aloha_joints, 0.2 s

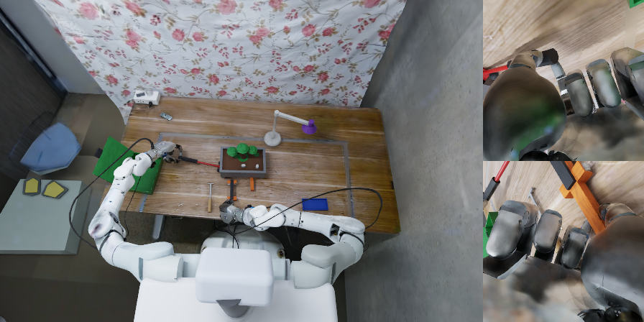R joints -16 -50 -83 -129 -93 23 29, 343 52 17, 38 -5 -92, -5 -100 4, 14, tips 33 -147 241, 32 -170 241, 29 -143 144, 51 -139 138, 63 -148 117. L joints 25 64 46 -70 14 -22 -16, 605 333 62, -3 -34 -94, 100 2 -3, 17, tips -41 155 227, -40 183 227, -14 157 133, 6 159 130, 24 168 117. Camera -83 -30 1392, 45 3 -89, 4 -100 -1
[0.440, 1.115, 0.806, -1.215, 0.238, -0.379, -0.271, 0.18, -0.041, 0.155, 0.227, -0.040, 0.183, 0.227, -0.014, 0.157, 0.133, 0.006, 0.159, 0.130, 0.024, 0.168, 0.117, -0.283, -0.872, -1.451, -2.253, -1.629, 0.406, 0.509, 0.15, 0.033, -0.147, 0.241, 0.032, -0.170, 0.241, 0.029, -0.143, 0.144, 0.051, -0.139, 0.138, 0.063, -0.148, 0.117]

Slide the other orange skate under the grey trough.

[0.430, 1.087, 0.817, -1.152, 0.236, -0.412, -0.271, 0.00, -0.041, 0.155, 0.227, -0.040, 0.183, 0.227, -0.014, 0.157, 0.133, 0.006, 0.159, 0.130, 0.024, 0.168, 0.117, -0.283, -0.872, -1.451, -2.253, -1.629, 0.407, 0.509, 0.00, 0.033, -0.147, 0.241, 0.032, -0.170, 0.241, 0.029, -0.143, 0.144, 0.051, -0.139, 0.138, 0.063, -0.149, 0.117]
